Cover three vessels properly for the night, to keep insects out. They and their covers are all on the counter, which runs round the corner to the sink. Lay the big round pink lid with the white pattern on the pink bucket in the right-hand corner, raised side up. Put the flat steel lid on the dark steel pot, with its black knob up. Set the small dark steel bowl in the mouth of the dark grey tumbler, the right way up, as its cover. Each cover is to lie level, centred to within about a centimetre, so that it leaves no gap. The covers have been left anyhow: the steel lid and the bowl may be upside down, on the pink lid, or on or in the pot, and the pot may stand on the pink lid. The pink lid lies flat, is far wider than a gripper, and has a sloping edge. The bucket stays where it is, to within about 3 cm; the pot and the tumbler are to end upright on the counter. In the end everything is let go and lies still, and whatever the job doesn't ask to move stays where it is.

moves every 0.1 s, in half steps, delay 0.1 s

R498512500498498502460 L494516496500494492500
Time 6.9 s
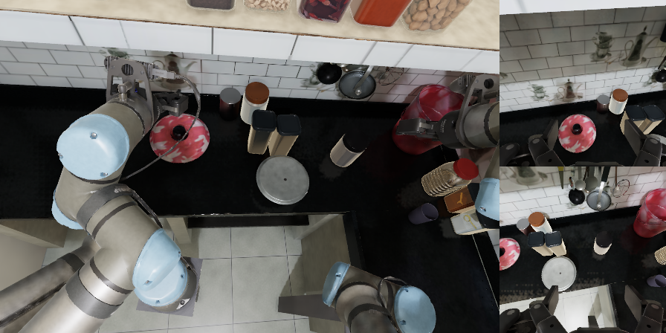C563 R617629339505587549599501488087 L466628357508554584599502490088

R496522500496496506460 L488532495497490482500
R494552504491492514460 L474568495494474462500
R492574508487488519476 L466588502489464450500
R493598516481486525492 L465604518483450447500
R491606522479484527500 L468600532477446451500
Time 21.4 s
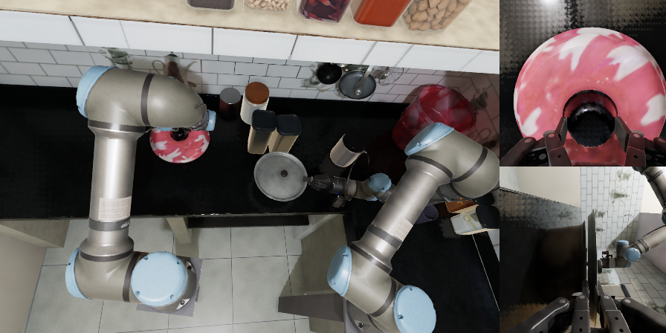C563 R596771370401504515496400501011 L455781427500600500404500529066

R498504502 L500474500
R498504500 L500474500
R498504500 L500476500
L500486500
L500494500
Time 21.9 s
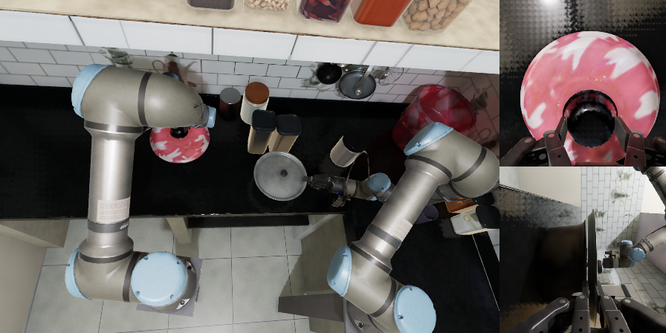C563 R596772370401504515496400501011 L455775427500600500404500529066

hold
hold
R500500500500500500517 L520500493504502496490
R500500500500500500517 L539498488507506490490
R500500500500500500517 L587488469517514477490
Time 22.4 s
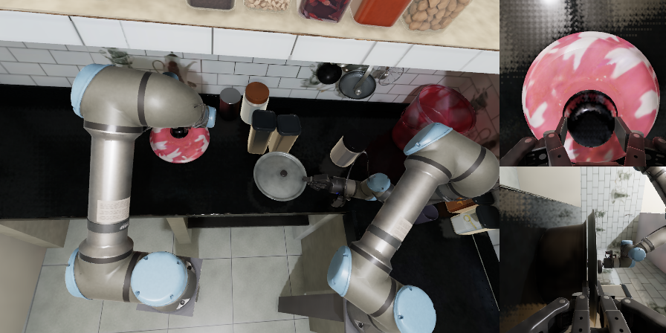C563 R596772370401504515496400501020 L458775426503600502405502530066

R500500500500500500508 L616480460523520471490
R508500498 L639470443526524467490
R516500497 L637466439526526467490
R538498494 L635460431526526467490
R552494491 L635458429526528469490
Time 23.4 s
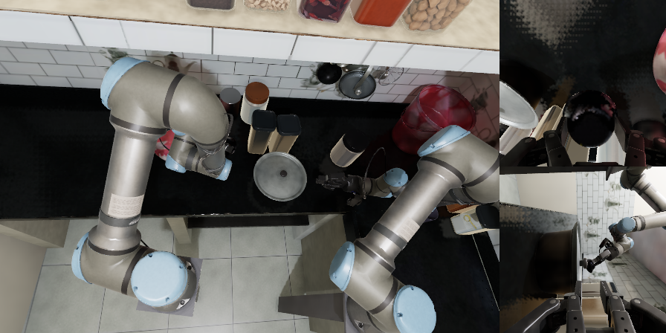C563 R612761367400501507500400502028 L516759398554580527433522571066

R546414494500486508500 L637456439527528477490
R542412494500486508500 L637452445527528477490
R540412494501486510500 L638450449527526475490
R538410494501486510500 L636442455527524473490
R538410494501486510500 L636438457527522473490
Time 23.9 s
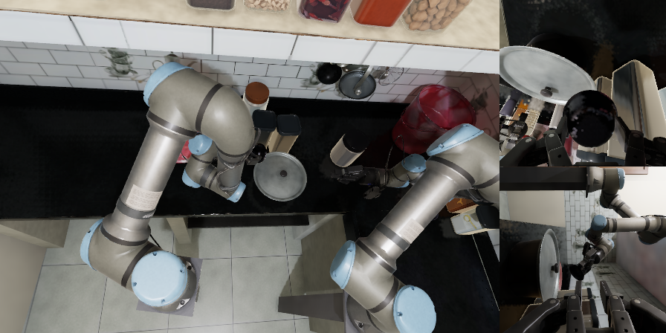C563 R621742366400493496507400502028 L548747386574560529454516587065

R536410492501486512500 L634432461527520473490
R536410492501486512500 L632428461527518471490
R536410492501486514500 L628422463526516467490
R536410494501488514500 L626418463526516465490
R530420494501490512500 L624416462524514463490
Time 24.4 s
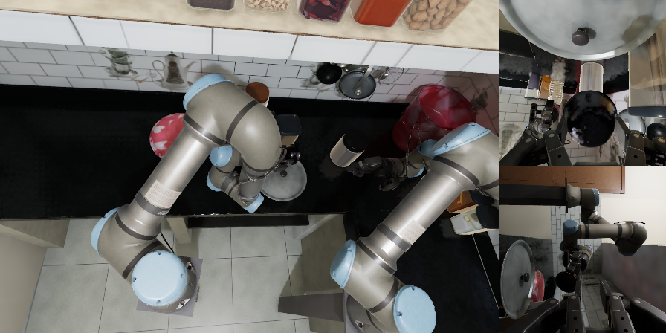C563 R629722364403483486517402504028 L578729377590534527469505595065

R526430495501492510500 L622414460522512461490
R518452497500494508500 L620412456520510457490
R514468499500496506500 L618410456518508455490
R506486500 L614414450514508451490
R502494498 L609418446509508447490
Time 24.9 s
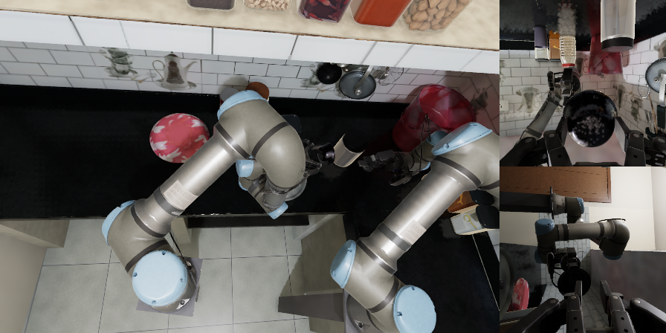C563 R633711364404477481522403505028 L605708368597497523477498597065

L584440456506506458490
L558458465502504468490
L525482485501502486490
L510494491500502494490
hold
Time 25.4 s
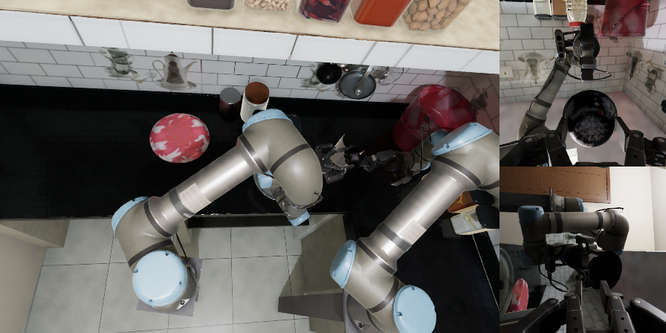C563 R633711364404477481522403505028 L617699361595474519481500598065

hold
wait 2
R490498499
R478496499500498498500
R458492498502498496500
R446490497
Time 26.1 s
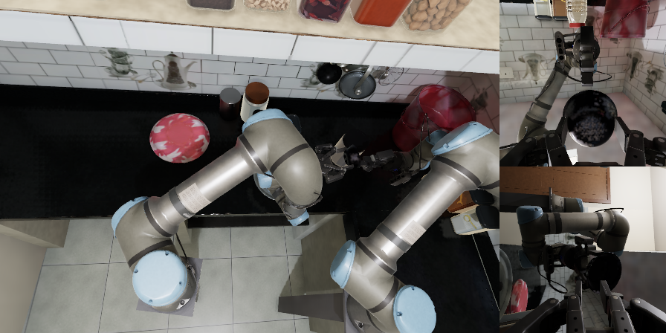C563 R630710363404478480521402505028 L617699361595475519481500598065

R448490495
R458494494
R474496497
R484498497
R494500500
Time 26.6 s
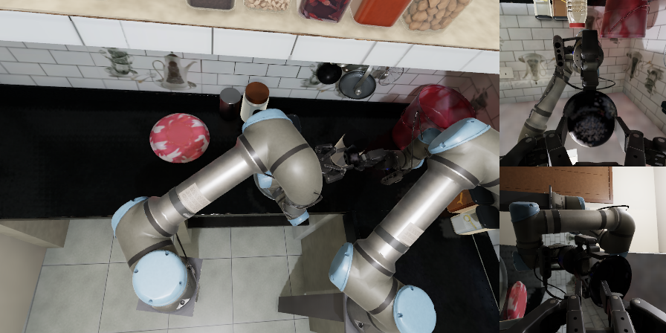C563 R621708362404479480521402504028 L617699361595475519481500598065

hold
hold
hold
R500502502500500498472
R500502500500500498472
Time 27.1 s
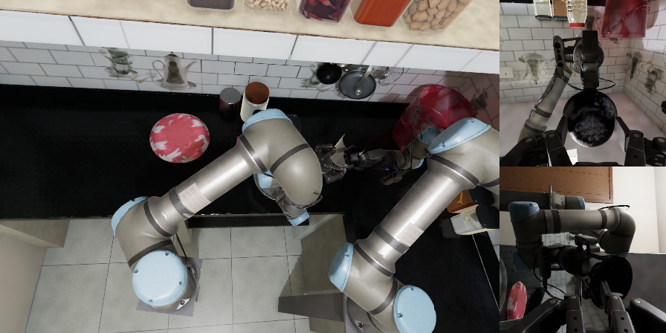C563 R621708362404479480521402504027 L617699361595474519481500598065

R500500500500500498473
R500498500500500500489
hold
hold
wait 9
L500502500500500500523
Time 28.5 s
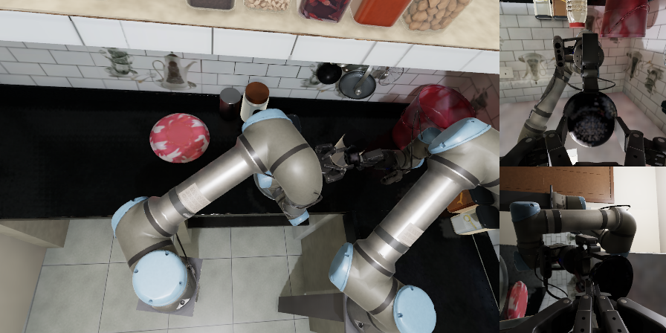C563 R621708362404480480520402504003 L617699361595474519481500598065

L500502500500500500523
L502502500500500500523
L500502500500500500518
L500502500500500500505
hold
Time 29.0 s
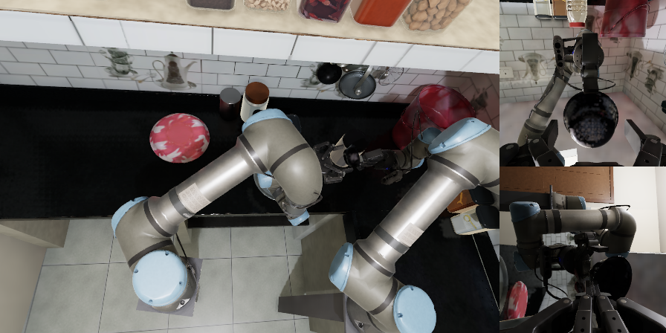C563 R621708362404480480520402504003 L617699361595474519481500598088

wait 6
R510498501 L480506497
R520496503 L460512496
R550502499504500494497 L423520530494492506500
R572510494507500488497 L405526567487484511500
R595522485511500479497 L391526602481476515500
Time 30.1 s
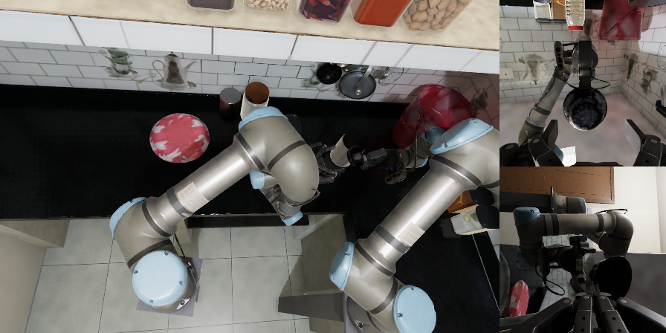C563 R626708363404482480518402503003 L608702363595477522478502598088

R603526483513500475497 L396524614479474515500
R609530478513502473497 L394522618479472515500
R609530478511502471497 L390524614479472515500
R607532476509504472497 L385528608477472513500
R607534476509504472497 L383530606477472513500
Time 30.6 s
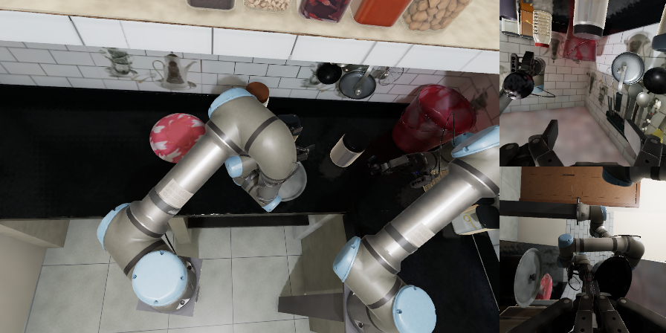C563 R652716358402505480496400494003 L581710391589496546455515588088

R607536476509504472497 L383534602477472511500
R607536476509504472497 L381534600477472511500
R607536476506506470497 L381538598474470509500
R607536476506506470497 L381540598474470509500
R607538476504506470497 L381544598476470509500
